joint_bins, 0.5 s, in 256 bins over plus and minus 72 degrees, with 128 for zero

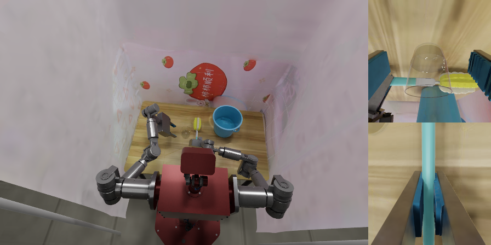R joints 147 -97 10 79 38 -81 -95, 399 -25 38, 32 21 -92, -2 -97 -23, 7. L joints 22 115 38 48 -157 98 -88, 480 137 86, 7 -54 -84, 99 13 0, 74. Camera -157 31 1303, 51 3 -86, 6 -100 0

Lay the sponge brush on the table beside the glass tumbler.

127 128 125 127 126 129 126 0 128 128 128 128 128 128 128 255
